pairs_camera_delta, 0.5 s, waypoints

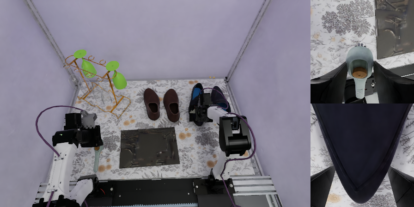R 277 107 1075, -1 15 99, 100 4 1, 90. L -296 201 852, 21 14 97, 98 -8 -20, 43. Camera 973, 0 -56 -83

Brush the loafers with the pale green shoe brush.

R: position x=-1 y=-17 z=+4 rotation rx=+1.5 ry=-0.2 rz=+0.2 grip=+1 | L: position x=+1 y=+0 z=+0 rotation rx=+0.3 ry=+0.2 rz=-0.1 grip=-43
